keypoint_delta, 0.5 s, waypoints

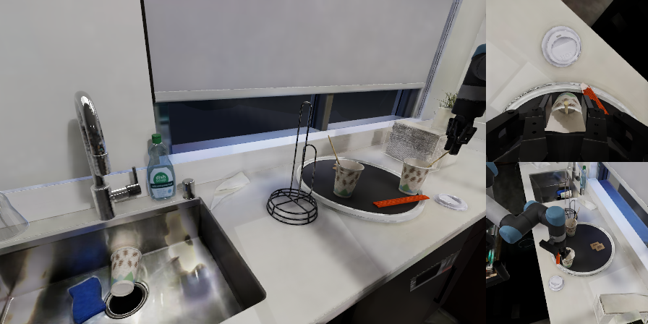R 697 249 724, 0 100 0, -37 0 -93, 36. Camera 457, 1 41 91, 100 -3 0

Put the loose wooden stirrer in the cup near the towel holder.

R500507500498501496502501504
